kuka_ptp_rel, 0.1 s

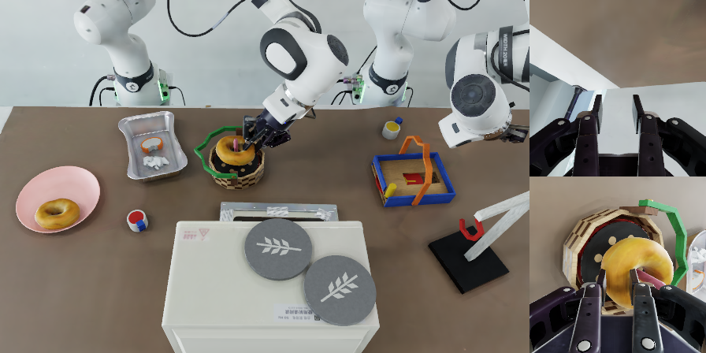R joints 56 19 -3 -105 -19 99 56, 371 -37 83, 2 -50 -87, 7 -86 50, 26. L joints -31 -4 23 -125 36 92 20, 409 546 177, -38 60 -70, -65 -72 -26, 34. Camera 1059 -40 887, -59 4 -80, 2 100 3

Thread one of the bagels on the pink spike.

R: PTP_REL {A1 -0.04, A2 -0.03, A3 0.05, A4 0.01, A5 -0.02, A6 0.02, A7 0.04}
R: GRIP(0.0)
L: GRIP(33.9)
